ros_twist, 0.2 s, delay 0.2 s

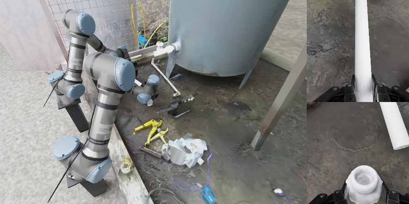R 569 22 49, 2 31 -95, 99 10 5, 63. L 573 336 54, 12 -45 -88, -96 -27 0, 32. Camera 188 -794 958, 32 63 -71, 89 -46 0

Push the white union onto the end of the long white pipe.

right_twist: {linear: {x: 0.066, y: 0.048, z: -0.002}, angular: {x: -1.04, y: -0.12, z: 0.21}}
right_gripper: {position: 0.023}
left_twist: {linear: {x: -0.006, y: -0.001, z: 0.001}, angular: {x: 0.00, y: 0.00, z: 0.00}}
left_gripper: {position: 0.000}
